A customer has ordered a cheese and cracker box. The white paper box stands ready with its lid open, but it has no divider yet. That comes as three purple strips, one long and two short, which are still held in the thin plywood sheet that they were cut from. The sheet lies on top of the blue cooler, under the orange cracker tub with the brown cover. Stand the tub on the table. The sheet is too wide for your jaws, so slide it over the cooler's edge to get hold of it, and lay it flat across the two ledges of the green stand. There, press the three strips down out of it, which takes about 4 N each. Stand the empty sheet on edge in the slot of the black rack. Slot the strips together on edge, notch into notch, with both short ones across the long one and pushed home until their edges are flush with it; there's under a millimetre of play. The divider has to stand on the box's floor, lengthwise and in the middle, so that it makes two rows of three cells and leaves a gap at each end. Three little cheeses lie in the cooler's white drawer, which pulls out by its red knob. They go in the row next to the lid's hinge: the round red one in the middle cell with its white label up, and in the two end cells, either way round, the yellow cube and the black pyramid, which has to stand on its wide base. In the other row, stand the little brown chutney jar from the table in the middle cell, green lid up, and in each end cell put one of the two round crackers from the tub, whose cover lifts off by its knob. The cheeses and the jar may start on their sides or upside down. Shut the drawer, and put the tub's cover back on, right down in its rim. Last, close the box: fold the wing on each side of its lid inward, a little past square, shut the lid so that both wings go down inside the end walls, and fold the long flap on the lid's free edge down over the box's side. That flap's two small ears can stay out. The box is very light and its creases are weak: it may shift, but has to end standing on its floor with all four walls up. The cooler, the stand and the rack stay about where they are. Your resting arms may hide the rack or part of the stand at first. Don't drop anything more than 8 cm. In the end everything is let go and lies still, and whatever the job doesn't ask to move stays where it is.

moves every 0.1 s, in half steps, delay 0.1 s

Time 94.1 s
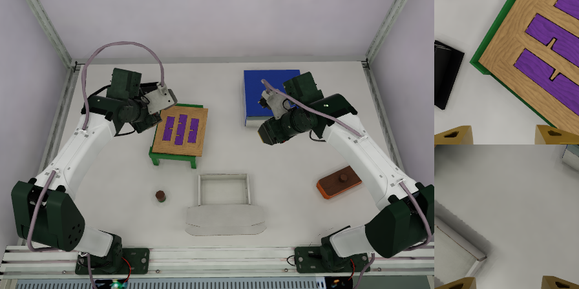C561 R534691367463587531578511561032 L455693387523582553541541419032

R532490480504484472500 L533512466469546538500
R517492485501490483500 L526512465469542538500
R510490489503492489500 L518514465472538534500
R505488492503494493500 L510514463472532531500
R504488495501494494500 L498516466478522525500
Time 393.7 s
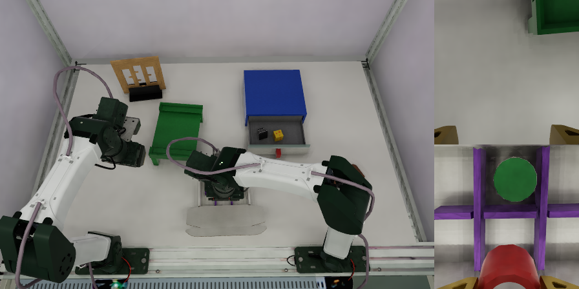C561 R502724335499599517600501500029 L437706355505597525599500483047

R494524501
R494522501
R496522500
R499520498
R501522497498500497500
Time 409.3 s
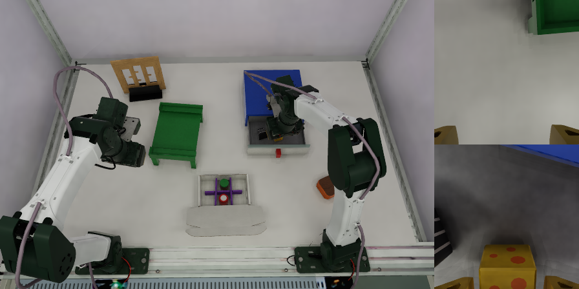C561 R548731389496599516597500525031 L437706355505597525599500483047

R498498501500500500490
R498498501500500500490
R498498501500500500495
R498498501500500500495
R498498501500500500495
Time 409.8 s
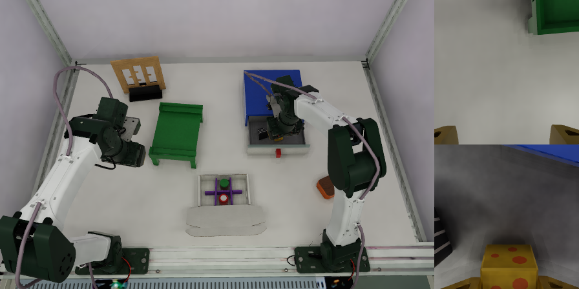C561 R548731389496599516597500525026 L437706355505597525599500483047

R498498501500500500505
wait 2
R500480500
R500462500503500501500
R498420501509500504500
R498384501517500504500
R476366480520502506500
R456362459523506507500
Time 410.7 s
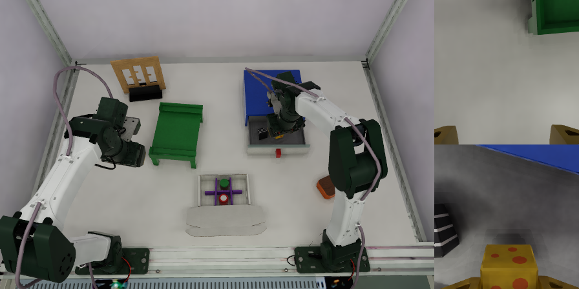C561 R548723389494598520597500525026 L437706355505597525599500483047

R439398439517510504500
R435438430510512501500
R442470430503518498500
R476484449501520494500
R480486449501522494500
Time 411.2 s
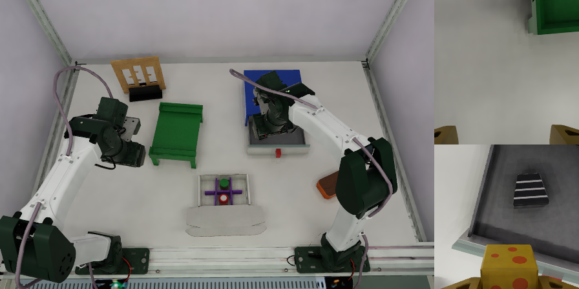C561 R532712377490597523596504526026 L437706355505597525599500483047

R476482446504522495500
R464482438506520494500
R473478449507516496500
R477478451507518496500
R478480450507522496500
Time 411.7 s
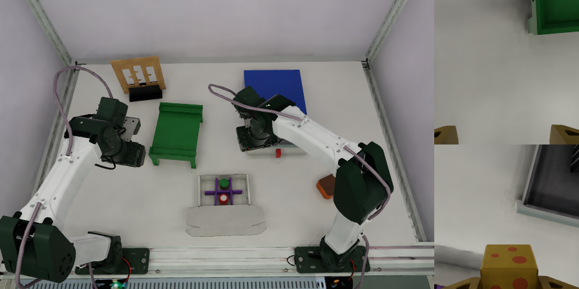C561 R522712368491597523598504521026 L437706355505597525599500483047

R469480442508522495500
R477480451507518496500
R478480453507520496500
R476480454508522495500
R467480447508522495500
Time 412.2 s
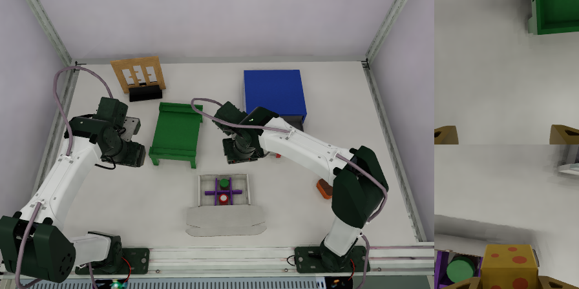C561 R513713358494597523599503515026 L437706355505597525599500483047

R473478460510516496500
R470480467510518496500
R468482468508522495500
R458486458508522495500
R469488465508516495500
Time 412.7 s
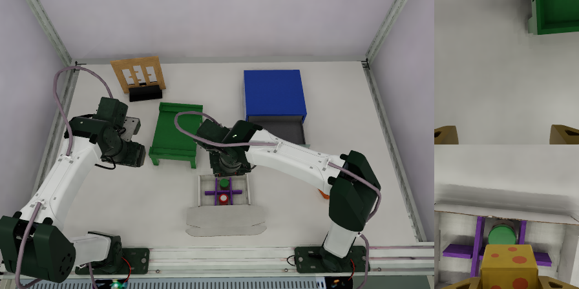C561 R502712347494597523599504511026 L437706355505597525599500483047

R472492466506518494500
R473494467506520494500
R465496466506520494500
R479496473506514494500
R493508485503514493500
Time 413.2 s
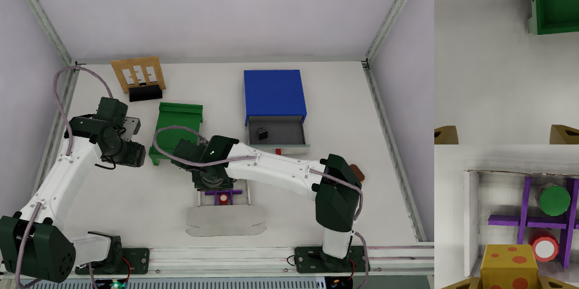C561 R492713337495598521600504506026 L437706355505597525599500483047

R502516496500514493500
R502522496500512493500
R502518499500510496500
R502516499498506497500
R502516499
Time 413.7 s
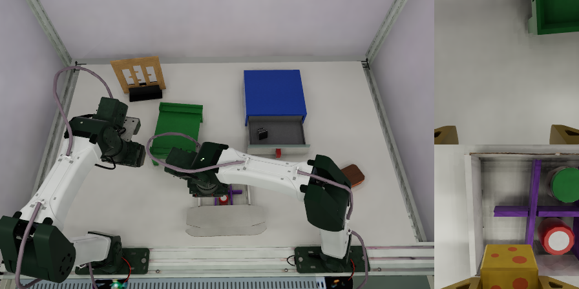C561 R492717336498598520600501502026 L437706355505597525599500483047

R502520499497504499500
R503522501
R507524500496504498500
R507526500495504496500
R507524500495504496500
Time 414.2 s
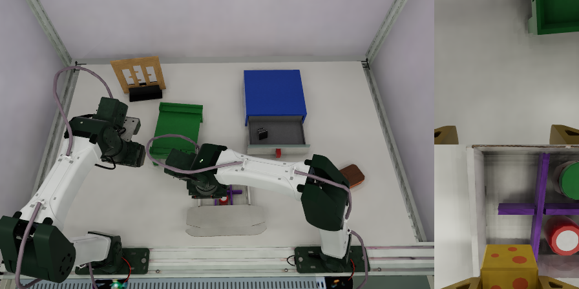C561 R491719335498598517600502502026 L437706355505597525599500483047

R508518502
R509512504
R510508505
R510508505
R510508505
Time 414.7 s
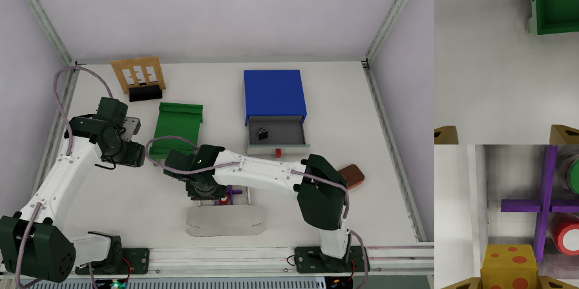C561 R490721335498599515600502502026 L437706355505597525599500483047

R511508507
R510506505
R510504505
R508502505
R508502505
R508502505
R508502505
R508502505
R508502505
R506502506
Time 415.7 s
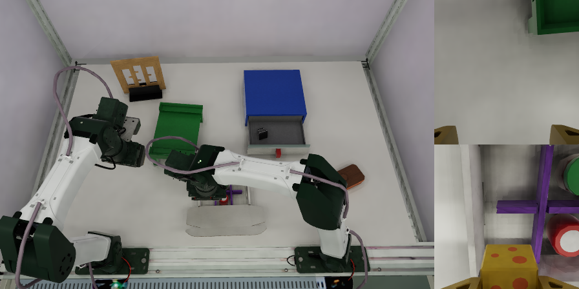C561 R491722335499599515600501501026 L437706355505597525599500483047

R505500504
R504500502
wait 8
R497504502504500502500
R494508501
R492514503
R489516502503500505500
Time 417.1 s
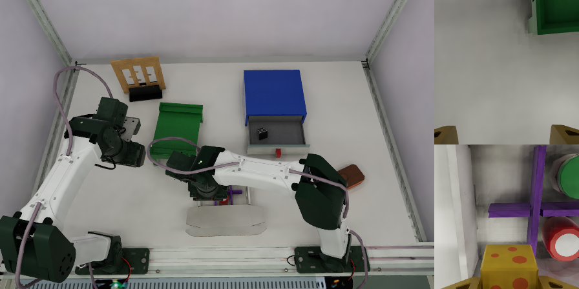C561 R492723335500599515600500500026 L437706355505597525599500483047

R491520501
R493520500
R489514502
R491512501
R494512499503498501500
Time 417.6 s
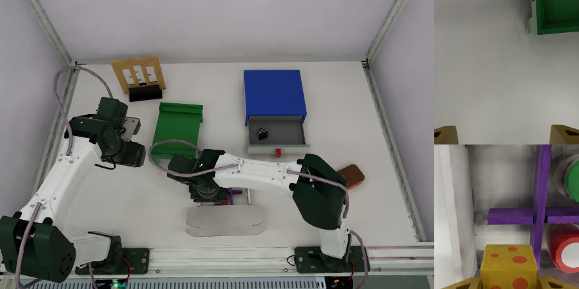C561 R492727335498599516600502500026 L437706355505597525599500483047

R499514498
R499512498501498497500
R496508498
R496506498
R494502499
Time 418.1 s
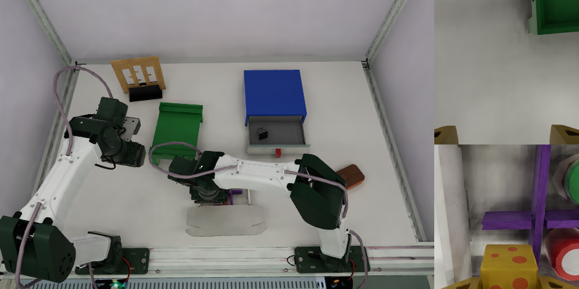C561 R492729335500599516600500500026 L437706355505597525599500483047

R493500497
R494500499
R494500499
R494500499
R494500499
R494500499
R494500499
R494498499
R494498499
R496496500
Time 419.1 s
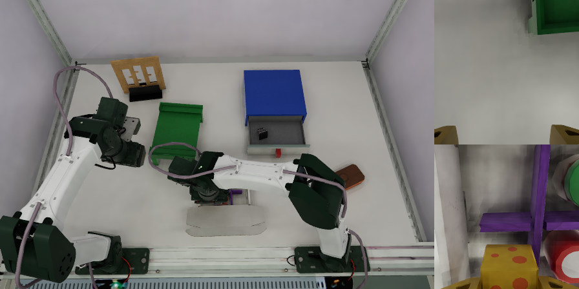C561 R493729335500599516600500500026 L437706355505597525599500483047

R496496500
R496496500
R496496500
R496496500
R496496500
R496496500
R496496500
R496496500
R496496500
R496496500
R496498500
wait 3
R497504499
R496506500501500502500
R493508500500500504500
R491508501
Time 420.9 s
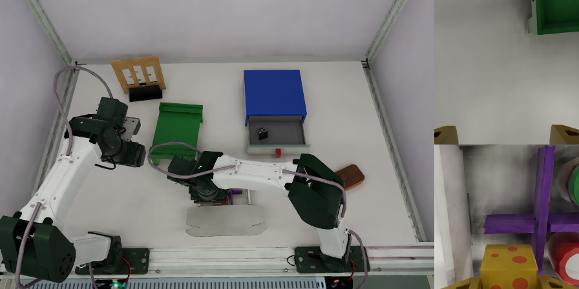C561 R492729336499599516600501500026 L437706355505597525599500483047

R497512499
R502516496
R508520495498500497500
R514524492497500495500
R515522491496500493500
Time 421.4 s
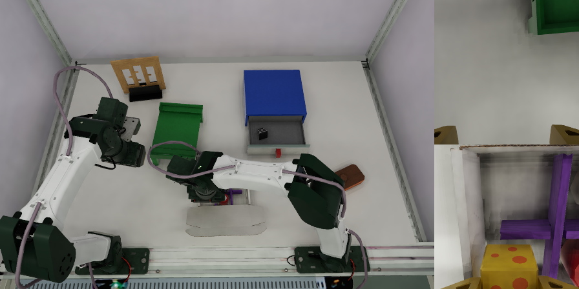C561 R490730336497598517600503500026 L437706355505597525599500483047

R515520491497500495500
R515518491
R515516491
R515516491
R514514492
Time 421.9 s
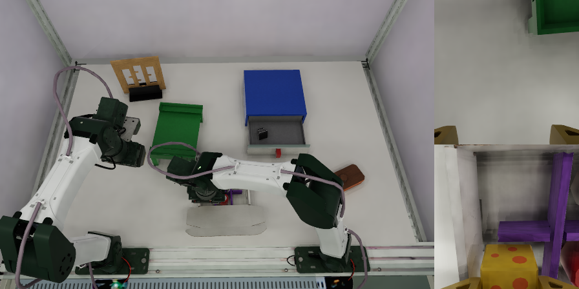C561 R490730336497598517600503500026 L437706355505597525599500483047

R514514492
R514514492
R514514492
R514514492
R512512493
R508506495
R502502496
hold
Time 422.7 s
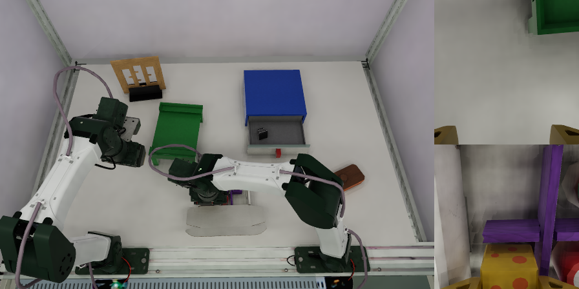C561 R492732335500599516600500500026 L437706355505597525599500483047

hold
hold
R499498498500500500514
R499498498500500500508
hold
hold
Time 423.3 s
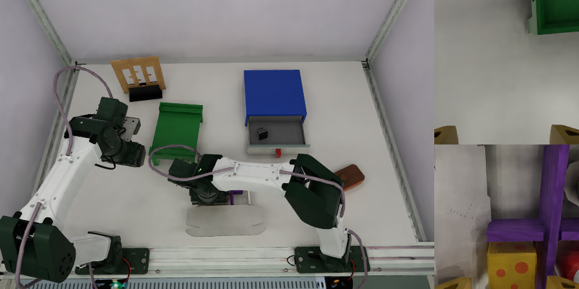C561 R492732335500599516600500500034 L437706355505597525599500483047

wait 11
R500490500
R500480500
R500472500
R500464500
R501432502507500500500
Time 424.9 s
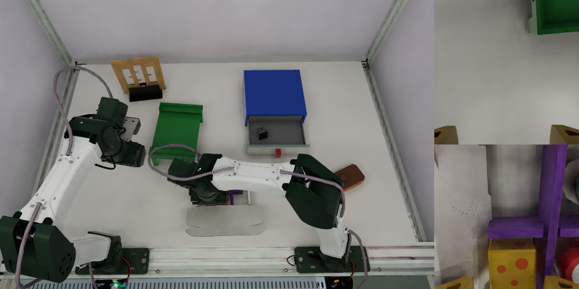C561 R492731335500599516600500500034 L437706355505597525599500483047

R504402500514500500500
R524386523520496502510
R545382545523492502510
R564412566519490500507
R572442582513488499500
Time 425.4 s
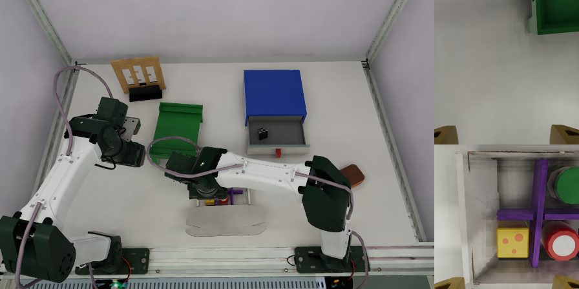C561 R493716338497597524600502502043 L437706355505597525599500483047

R575468587511486498500
R557484559507486496500
R551488556506482499500
R545484561508480502500
R555484574509480504500
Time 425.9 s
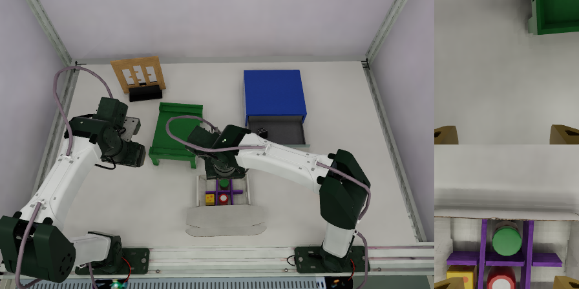C561 R505714350500597526600498507044 L437706355505597525599500483047

R542480561509484506500
R536480558508480509500
R536482558508478509500
R546484570506478510500
R535484556506484510500
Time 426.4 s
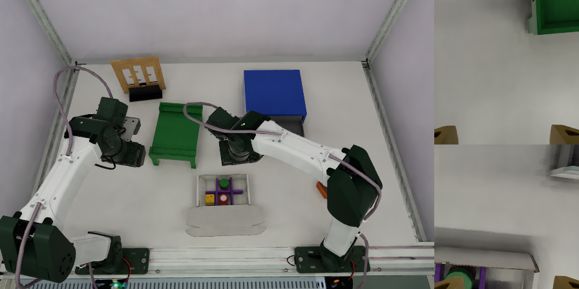C561 R516714363500596528599497513044 L437706355505597525599500483048

R531482554506480510500
R532484555506478510500
R539482567506476510500
R532482555506482510500
R529484558507480512500
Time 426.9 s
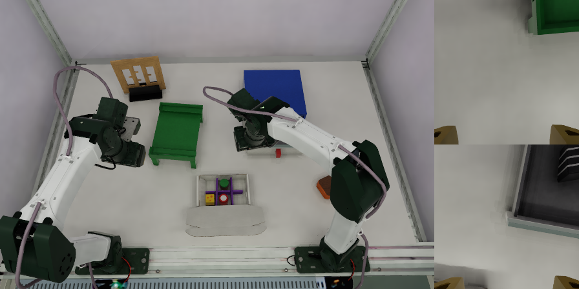C561 R526713374499596528598496518044 L437706355505597525599500483048

R526482564509478511500
R534482578509478511500
R537496583506480510500
R526508576503478508500
R515518562498478508500
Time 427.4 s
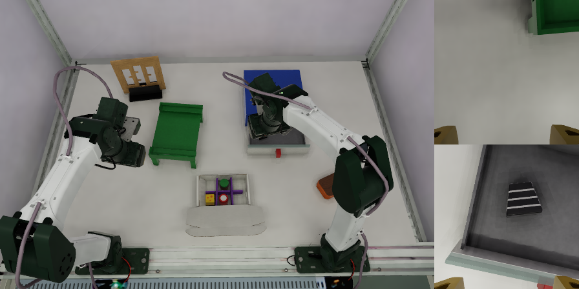C561 R535714384496596528597497525044 L437706355505597525599500483048

R504514549500482507500
R497512537498486508500
R492512526498490508500
R492514521498492508500
R493516516497494507500
